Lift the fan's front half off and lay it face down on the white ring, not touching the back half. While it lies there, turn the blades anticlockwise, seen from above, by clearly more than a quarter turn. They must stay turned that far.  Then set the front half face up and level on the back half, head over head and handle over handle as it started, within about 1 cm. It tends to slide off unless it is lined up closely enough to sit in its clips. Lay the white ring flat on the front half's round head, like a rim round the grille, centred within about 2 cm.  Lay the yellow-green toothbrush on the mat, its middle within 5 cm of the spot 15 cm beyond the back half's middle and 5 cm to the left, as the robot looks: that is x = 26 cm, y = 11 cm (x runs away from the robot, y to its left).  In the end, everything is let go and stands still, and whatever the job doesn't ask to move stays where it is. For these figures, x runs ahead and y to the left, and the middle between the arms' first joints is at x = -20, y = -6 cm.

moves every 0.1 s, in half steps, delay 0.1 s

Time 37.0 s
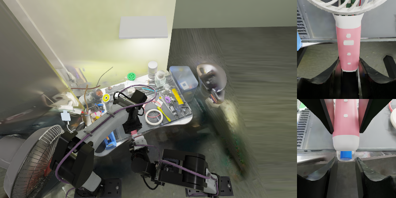C561 R479711310465519592594501535028 L477698314492599514594502535027

hold
hold
R496502495496498501528 L506488500503502490490
R494502490495496504528 L515472499505504481490
R511492485487490516520 L531460507510506464490
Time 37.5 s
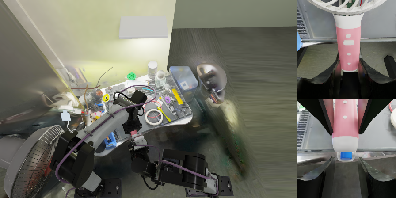C561 R478710310465519592594502535054 L477699313492599514594503535027

R533484481476484526500 L548448518517506450490
R556468489470480533500 L552442525522506445490
R563456503469482536500 L554442529522508446490
R545454511476486533500 L548450524519508454490
